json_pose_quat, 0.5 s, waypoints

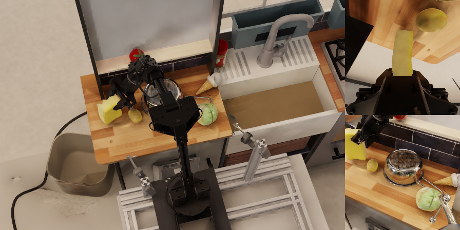R 300 138 101, -16 63 -76, -90 -40 -14, 25. Camera -360 126 1360, 42 -9 -90, -22 -98 0
{"arm": {"position": [0.300, 0.138, 0.101], "rotation": [0.241, -0.799, 0.491, 0.249], "gripper": 0.025}}

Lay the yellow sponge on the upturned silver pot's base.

{"arm": {"position": [0.298, 0.138, 0.123], "rotation": [0.240, -0.800, 0.491, 0.249], "gripper": 0.014}}
